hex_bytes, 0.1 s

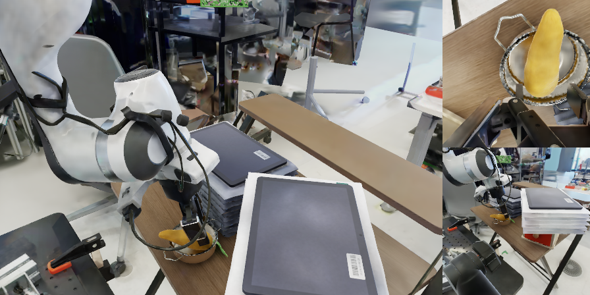R -39 525 551, 26 97 4, -11 -1 99, 53. Camera 572, 0 51 86, 100 0 0

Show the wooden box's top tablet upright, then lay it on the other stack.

7E6802766800800800657
